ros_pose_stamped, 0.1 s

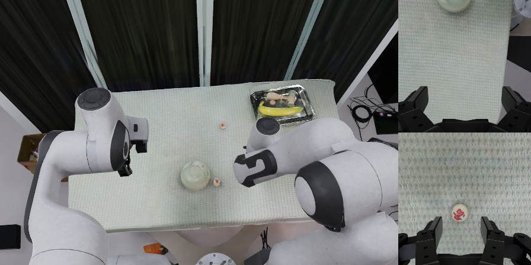R 371 -178 51, 0 0 -100, -99 13 0, 45. L 334 244 311, -1 0 -100, -100 0 1, 85. Camera -31 45 1164, 45 -2 -89, -8 -100 -2
right_pose: {position: {x: 0.3712, y: -0.1783, z: 0.0509}, orientation: {x: 0.660, y: -0.751, z: -0.002, w: 0.000}}
right_gripper: {position: 0.0452}
left_pose: {position: {x: 0.3336, y: 0.2442, z: 0.3115}, orientation: {x: 0.707, y: -0.708, z: -0.003, w: 0.003}}
left_gripper: {position: 0.0849}

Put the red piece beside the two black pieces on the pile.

right_pose: {position: {x: 0.3732, y: -0.1824, z: 0.0490}, orientation: {x: 0.661, y: -0.751, z: -0.002, w: 0.000}}
right_gripper: {position: 0.0451}
